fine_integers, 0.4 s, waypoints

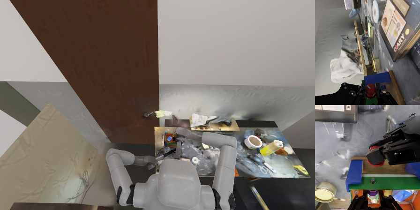R 453 -82 83, 21 -1 -98, 5 100 0, 19. L 366 -76 76, 47 -87 -15, 1 17 -99, 19. Camera -63 66 1197, 65 3 -76, 4 -100 -1
45283,-8210,8291,661,29300,-113,1944,36636,-7560,7616,-4275,20873,-17585,1853

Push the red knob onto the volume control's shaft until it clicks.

44640,-8171,8309,600,29322,-137,0,38042,-7907,7560,-4290,20865,-17607,0
